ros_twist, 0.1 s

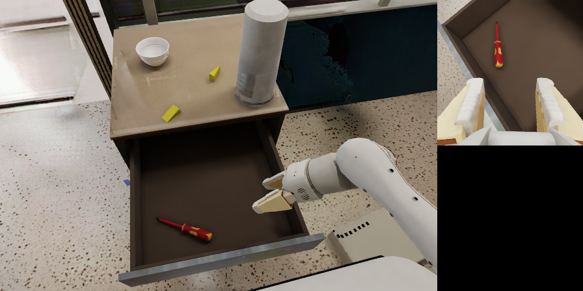R 405 -123 38, 25 62 -74, 76 -60 -24, 71. Camera 152 48 669, 56 -13 -82, -23 -97 0

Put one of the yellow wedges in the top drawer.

twist: {linear: {x: 0.078, y: -0.054, z: 0.049}, angular: {x: -0.37, y: -0.22, z: 0.42}}
gripper: {position: 0.070}
